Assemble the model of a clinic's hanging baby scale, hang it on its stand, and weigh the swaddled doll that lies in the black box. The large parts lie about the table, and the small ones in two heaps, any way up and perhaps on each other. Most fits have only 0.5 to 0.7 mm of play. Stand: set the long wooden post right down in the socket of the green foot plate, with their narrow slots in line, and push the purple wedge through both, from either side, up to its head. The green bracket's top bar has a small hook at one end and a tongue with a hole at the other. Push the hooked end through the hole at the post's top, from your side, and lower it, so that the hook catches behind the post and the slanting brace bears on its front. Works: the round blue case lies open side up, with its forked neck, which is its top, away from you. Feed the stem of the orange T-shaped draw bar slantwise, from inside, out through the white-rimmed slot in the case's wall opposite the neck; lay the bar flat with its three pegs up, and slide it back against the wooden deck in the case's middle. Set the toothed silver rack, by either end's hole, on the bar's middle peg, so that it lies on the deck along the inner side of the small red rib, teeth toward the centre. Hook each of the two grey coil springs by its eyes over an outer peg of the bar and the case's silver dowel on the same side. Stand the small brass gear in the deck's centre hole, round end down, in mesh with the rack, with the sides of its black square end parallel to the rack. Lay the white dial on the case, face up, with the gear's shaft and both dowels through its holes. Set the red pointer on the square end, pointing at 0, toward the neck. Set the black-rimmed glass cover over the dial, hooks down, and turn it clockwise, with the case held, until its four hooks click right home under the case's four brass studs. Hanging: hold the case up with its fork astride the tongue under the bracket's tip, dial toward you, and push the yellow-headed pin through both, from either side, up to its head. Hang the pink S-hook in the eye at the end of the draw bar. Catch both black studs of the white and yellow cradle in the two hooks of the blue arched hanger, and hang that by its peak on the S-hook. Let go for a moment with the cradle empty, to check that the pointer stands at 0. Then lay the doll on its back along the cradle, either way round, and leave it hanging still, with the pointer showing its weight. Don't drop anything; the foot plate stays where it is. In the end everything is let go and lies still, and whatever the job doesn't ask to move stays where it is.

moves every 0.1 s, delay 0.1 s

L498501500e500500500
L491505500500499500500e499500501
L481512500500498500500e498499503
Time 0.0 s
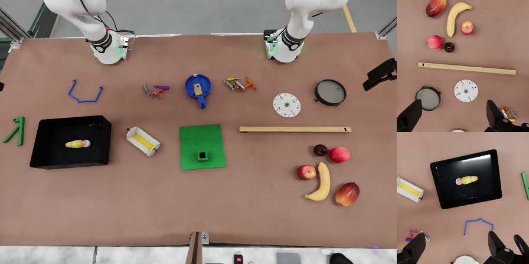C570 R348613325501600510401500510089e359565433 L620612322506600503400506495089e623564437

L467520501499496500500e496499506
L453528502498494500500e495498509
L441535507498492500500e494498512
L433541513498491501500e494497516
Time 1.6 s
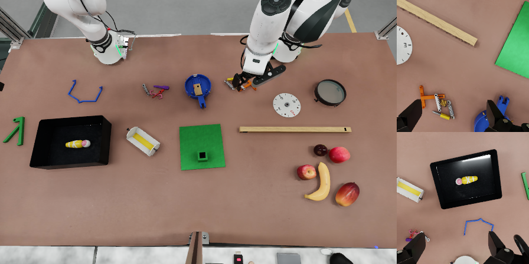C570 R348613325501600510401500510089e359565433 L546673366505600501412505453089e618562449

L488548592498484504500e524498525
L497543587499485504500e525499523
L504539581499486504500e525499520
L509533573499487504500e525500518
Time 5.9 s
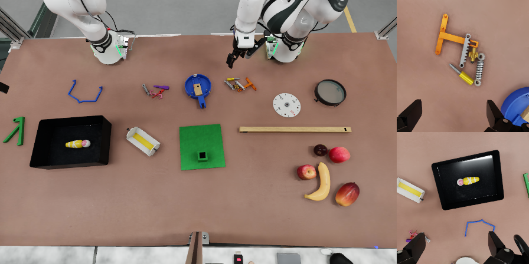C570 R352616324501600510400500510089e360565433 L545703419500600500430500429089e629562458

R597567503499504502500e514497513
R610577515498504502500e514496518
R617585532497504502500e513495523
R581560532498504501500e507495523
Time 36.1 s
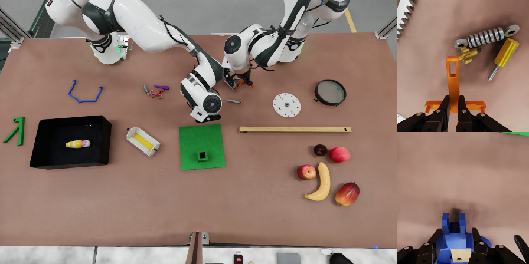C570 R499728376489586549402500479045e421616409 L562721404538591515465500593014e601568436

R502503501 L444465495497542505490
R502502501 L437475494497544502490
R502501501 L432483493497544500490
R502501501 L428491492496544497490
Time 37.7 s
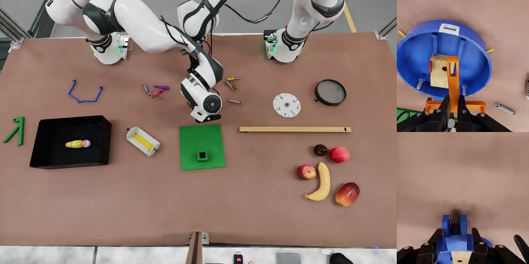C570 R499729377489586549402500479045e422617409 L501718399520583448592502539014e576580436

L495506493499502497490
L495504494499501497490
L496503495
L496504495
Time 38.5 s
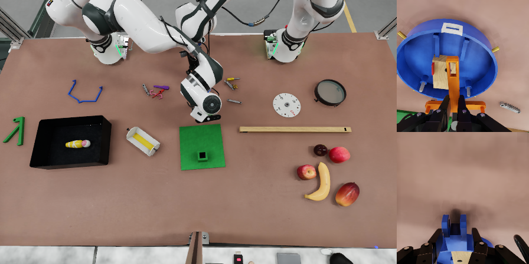C570 R499729377490586550402500479045e421617409 L499720398521582447593500537014e574582436

hold
hold
L501498500
L502498500
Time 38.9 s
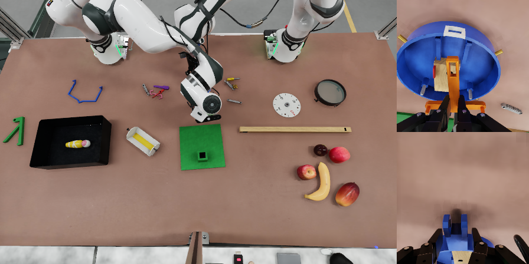C570 R500729377490586550402501479045e421617409 L498721397522582447593500537014e572584436

L502498500
L502498501
L502498501
L502498501
L502498501
L502498501
L502498501
L502498501
L502498501
L502499501
L502499501
L503500501
L503500501
R500500499499500500460 L502501501
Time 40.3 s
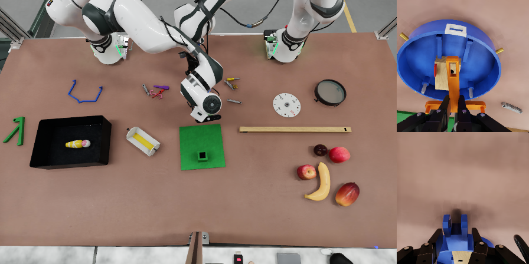C570 R500729377490586550402501479045e421617409 L499720397522582447593500537014e573583436

R500500499499500500460 L501501501
R500500500499500501460
R500500500499500501469
R500500500499500501469
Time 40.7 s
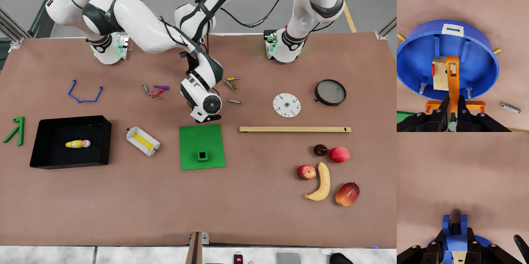C570 R500729377490586550402501479031e421617409 L499720397522582447593499538013e573583436

R500500500499500501469
hold
hold
hold
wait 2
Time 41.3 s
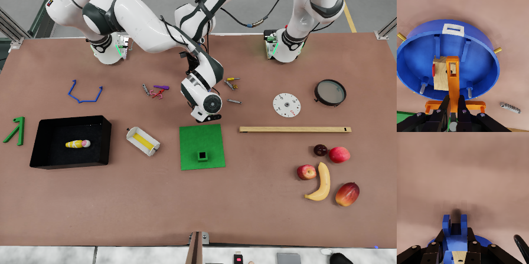C570 R500729377490586550402501479031e422617409 L499720398522582447593499538013e573583436

R498500499
R498500499
hold
hold
hold
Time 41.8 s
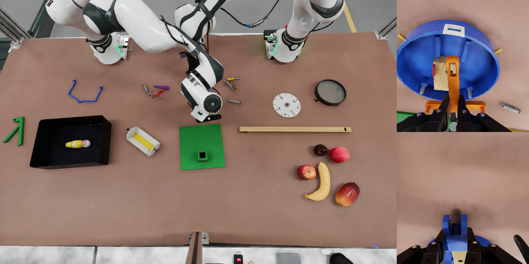C570 R500729377490586549402500479031e422617409 L499720398522582447593499538013e573583436

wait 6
L500501501
L500503502
L500505504500500501490
L499508505
L500508506
L500510506
L499511507499499502490
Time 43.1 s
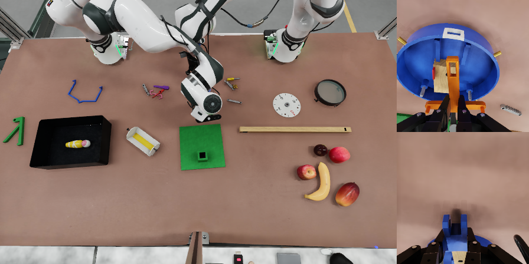C570 R500729377490586549402500479031e422617409 L499721398521583448593500537013e573583436

L498511506
L498511507
L497511508
L496510508
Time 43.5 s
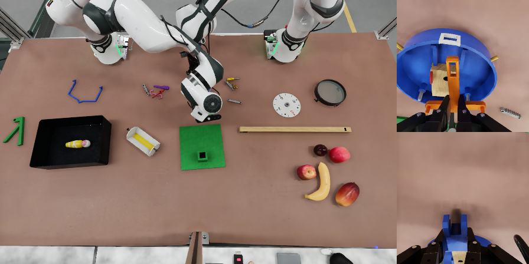C570 R500729377489586549402500479031e422617409 L499722399521583449593500537013e573583436

L495509509
L494508509
L494508508
L494507507
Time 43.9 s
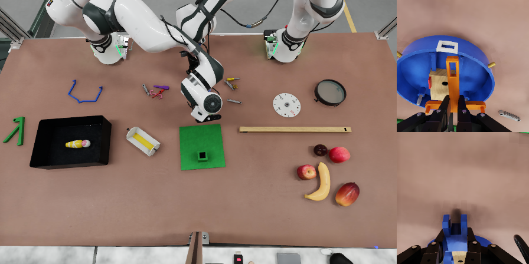C570 R500729377489587549402500479031e422617409 L499723401520583449593500537013e572584436

L495506507
L497505506
L498504506
L499504506
L500503506
L500503506
L500503507
L499503507
L498504508498500501490
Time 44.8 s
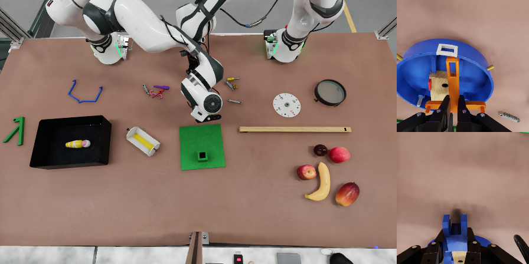C570 R499729377489587549402500479031e422617409 L499723402520583449593500537013e572584436

L496505508
L495505508498503500490
R501500498 L495506507498503500490
R501500497 L495506506498504500490
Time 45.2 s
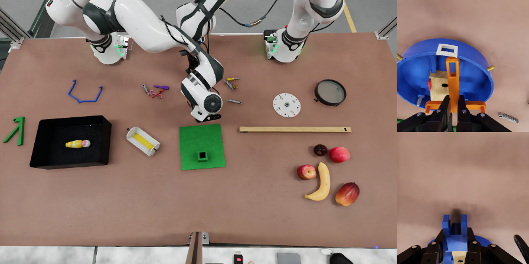C570 R499729377489586550402499479031e422617409 L498723403520583448593501537013e572584437

R502500497 L495506506499503500490
R502500497 L496506506
R502500497 L496507506
R502500497 L496507506
R502500497 L496507506
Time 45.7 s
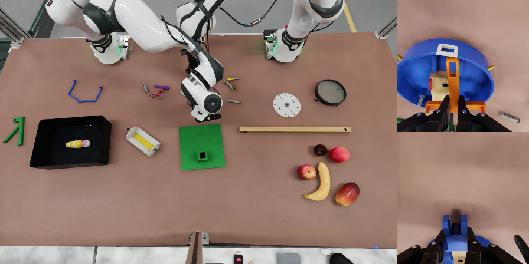C570 R499729378489586550402499479031e422617409 L498723403519583448593501536013e572584437

R502500496 L496506506
R502500496 L496506506
R502500496 L496506506
R502500496 L496506504
R502500496 L496506503
R502500496 L496505500499501500490
R502500496 L496505497
R502500496 L497504495498500500490
R502500496 L498503492498499499490
R502500496 L498502491498498499490
R502500496 L499501490498497499490
R502500497 L499500490498497500490
R502500497 L498500491498497500490
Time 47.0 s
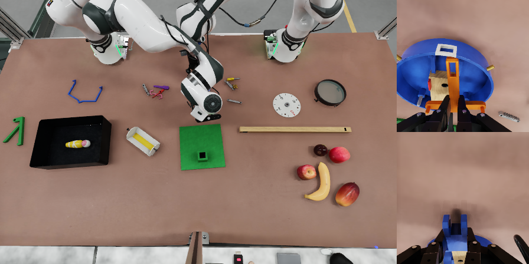C570 R499729377489586549402499479031e422617409 L499723403520583447593501536013e572584437

R502500498 L497500491
R502500499 L497500492
L497501492
L497501492
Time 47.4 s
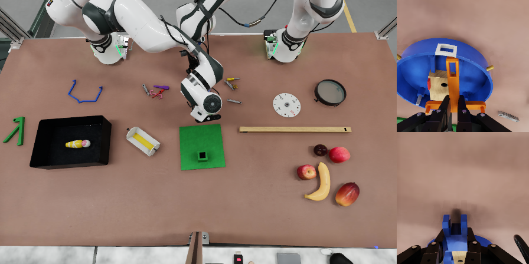C570 R499729377489586549402499479031e422617409 L499723402520582447593501537013e571584437

L497501493
L497501494
R501500502 L498500496
R501500502 L499500497
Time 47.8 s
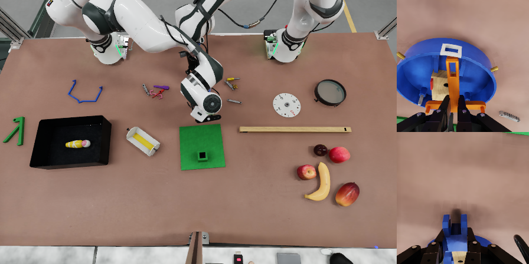C570 R499729376489587549402500479031e422617409 L498724401521582447592501539013e571585436

R501500502
R501500502
R501500502
R501500502
R500500502
R500500502
R500500502
R500500502 L501498499
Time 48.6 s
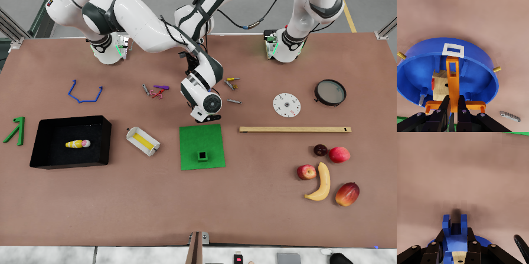C570 R499729376489587549402500479031e422617409 L498724401521582447592501539013e570585436

R500500502
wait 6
L501499499
L501500498501501500490
L500501500
L500502501
L499502503
L498502505
L498503506
L497503508
L498503508
L499503508
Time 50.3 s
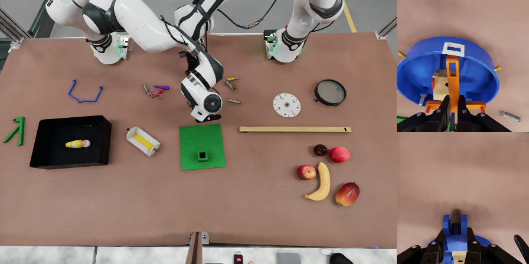C570 R499729377489587549402500479031e422617409 L498724401521582446592501538013e570585437

L500502507
L502501506
L503501506
L504500506
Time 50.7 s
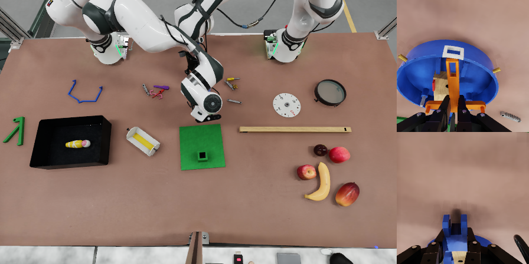C570 R499729377489587549402499479031e422617409 L497724402521582446593501538013e570585437

L504500506
L504500506
L503501506501501499490
L502501507
L501502506501502500490
L499502506501503500490
L498502506501503500490
L497502506501503500490
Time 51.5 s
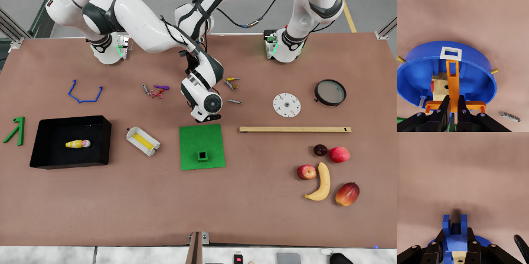C570 R499729377489586549402499479031e422617409 L497724402521582446593501537013e570585437

L497502506501503500490
L498502506501503500490
L498503506
L498503506
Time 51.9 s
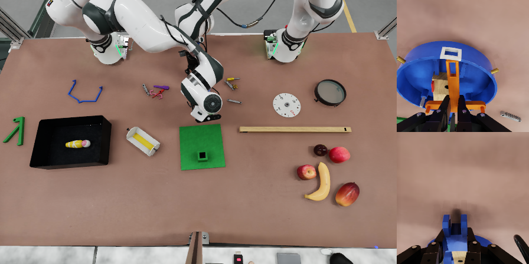C570 R499729377489586549402499479031e422617409 L497724402520581446593501537013e570585437

L498503506
L498503506
L498503506
R501500498 L499502505
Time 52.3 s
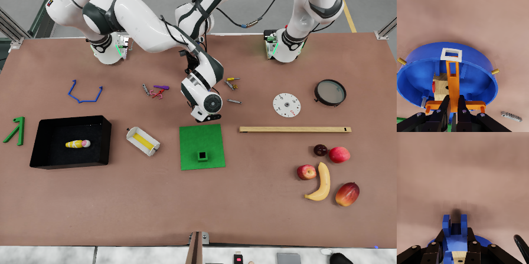C570 R499729377489586549402500479031e422617409 L497724403520581445593501535014e570585437

R500500497 L499502503
R500500498
hold
hold
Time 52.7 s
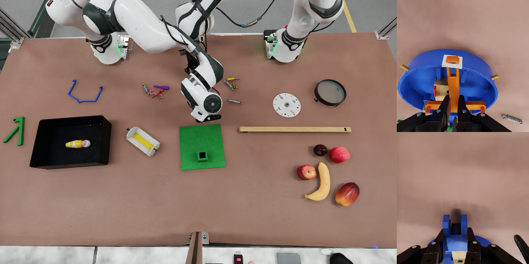C570 R500729377489586549402500479031e422617409 L497724404519582446594501534014e570585437

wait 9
L499500500500501500490
L498501501500503500490
L496501502500506500490
L494502503500509500490
L493502504499511500490
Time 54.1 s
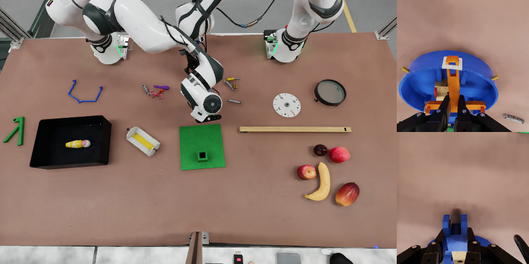C570 R500729377490586549402500480031e422617409 L496725405518582446595500532014e570585437

L493501504498512500490
L494500506494509499490
L495498509491507499490
L495499513491504499490
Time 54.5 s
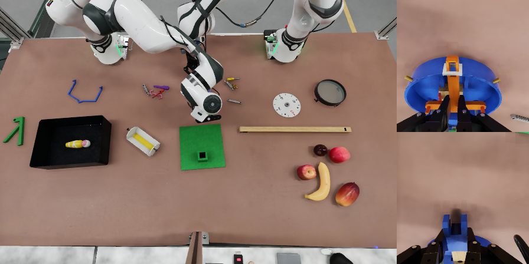C570 R500729377490586549402500480031e422617409 L494725406514582445597500523014e570585438

L496501514492502499490
L496504515494500500490
L495507514496499501490
R498500499 L495508509503499502490
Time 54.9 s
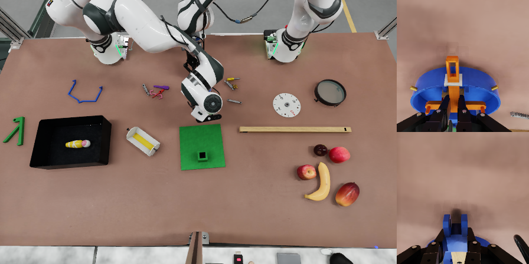C570 R500729377490586549402500479031e422617409 L494725411513580441598499519014e569585441

R498500499 L495509505508498503490
R498499499 L496510502515498504490
L498510501521498505490
R501499502 L500507499520499505490
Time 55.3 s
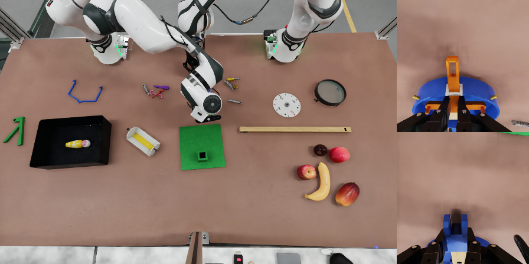C570 R499729376489587549402500479031e422617409 L492727413511584447598499519014e569585439

R501500502 L501503499517499505490
R501500503 L502501498511499503490
R501500503 L503500498506499502490
R501500503 L502499499
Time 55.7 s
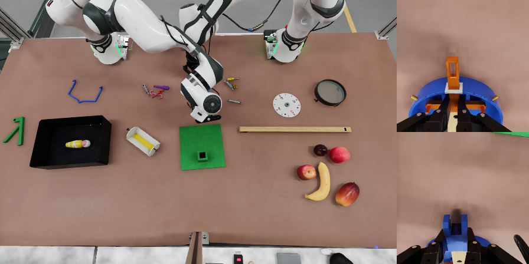C570 R499729376489587549402500479031e422617409 L492729411508592462598500520014e572584434

R501500503 L502499500
R501500503 L502499501
R501500503 L502499501
R501500503 L502499501
R501500503 L502499501
R501500503 L502499501
